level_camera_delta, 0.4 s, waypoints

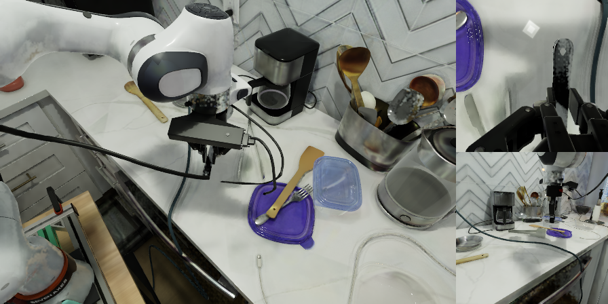R -44 522 412, -3 100 -4, -99 -2 17, 19. Camera 654, 0 77 64, 100 0 0

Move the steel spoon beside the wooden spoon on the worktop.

R356516601501437497481
